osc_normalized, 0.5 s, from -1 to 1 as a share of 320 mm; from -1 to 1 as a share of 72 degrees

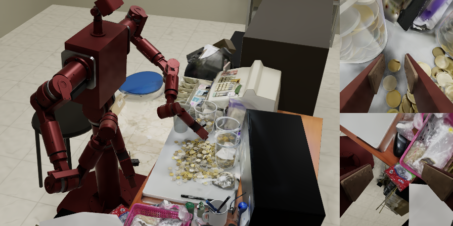R 330 -414 152, 23 1 -97, 62 -78 14, 74. L 485 130 17, 36 47 -81, 79 -62 0, 27. Camera 880 -1475 1280, -28 78 -56, 94 34 0

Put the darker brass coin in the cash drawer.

[0.000, 0.000, 0.000, 0.000, 0.000, 0.000, -1.00, 0.003, 0.000, 0.000, 0.001, -0.005, -0.002, 0.39]
